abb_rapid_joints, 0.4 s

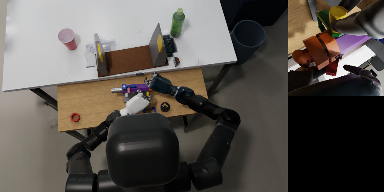R joints -43 -39 64 11 -76 8 -31, 486 -76 88, 62 42 -66, 1 84 54, 23, tips -19 98 156, -25 144 171, -25 101 110, -42 106 103, -57 111 98. L joints -25 17 -48 1 115 7 17, 405 -62 68, 69 -50 -52, -7 -76 64, 15, tips 6 97 164, 3 129 176, 26 102 112, 42 102 104, 58 110 101. Camera 7 -12 1219, 32 -2 -95, -11 -99 -1
T_ROB_R: MoveAbsJ [-42.7,-39.3,63.7,10.6,-75.6,8.0,-30.5], vmax, fine, tool0;
T_ROB_R: g_MoveTo 22.9;
T_ROB_R: Set_thumb [-19.3,97.5,156.0];
T_ROB_R: Set_index [-24.9,143.8,170.6];
T_ROB_R: Set_middle [-24.8,100.7,109.6];
T_ROB_R: Set_ring [-41.7,105.6,103.0];
T_ROB_R: Set_little [-57.1,111.3,97.9];
T_ROB_L: MoveAbsJ [-25.0,17.4,-48.5,1.4,114.8,7.1,16.9], vmax, fine, tool0;
T_ROB_L: g_MoveTo 15.0;
T_ROB_L: Set_thumb [6.5,96.5,163.5];
T_ROB_L: Set_index [3.3,128.6,176.4];
T_ROB_L: Set_middle [26.0,101.9,112.2];
T_ROB_L: Set_ring [42.1,102.5,103.6];
T_ROB_L: Set_little [57.8,109.6,101.0];

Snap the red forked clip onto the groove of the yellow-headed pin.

T_ROB_R: MoveAbsJ [-42.7,-39.3,63.7,10.6,-75.5,8.0,-30.6], vmax, fine, tool0;
T_ROB_R: g_MoveTo 29.0;
T_ROB_R: Set_index [-24.9,143.3,170.4];
T_ROB_L: MoveAbsJ [-24.9,17.7,-48.3,1.2,114.8,6.7,15.5], vmax, fine, tool0;
T_ROB_L: g_MoveTo 0.0;
T_ROB_L: Set_thumb [6.6,96.2,163.6];
T_ROB_L: Set_index [3.3,128.2,176.2];
